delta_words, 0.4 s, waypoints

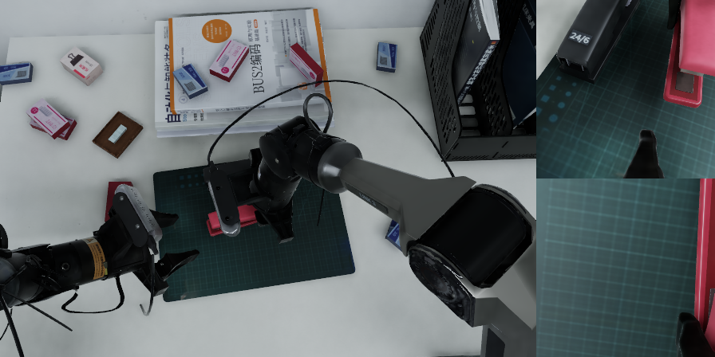R -6 815 279, -17 99 -4, -30 -1 96, 25. L -127 787 228, 69 60 40, 53 -4 -85, 57. Camera 854, 0 93 38, 100 0 0

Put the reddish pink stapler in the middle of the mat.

R right 0 close 11 L right 4 down 20 away 15 tipaway 3 cw 16 tipright 3 close 1
